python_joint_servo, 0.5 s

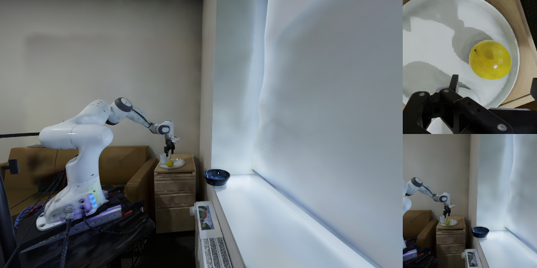R joints 52 57 -45 -82 44 122 -112, 683 233 313, 1 0 -100, -96 -30 -1, 88. Camera -118 -785 702, 78 61 -13, 62 -79 2
arm.servo_j([0.906, 0.996, -0.781, -1.433, 0.767, 2.121, -1.948])
arm.gripper.move(0.088)

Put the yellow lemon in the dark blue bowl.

arm.servo_j([0.880, 0.986, -0.761, -1.433, 0.756, 2.113, -1.958])
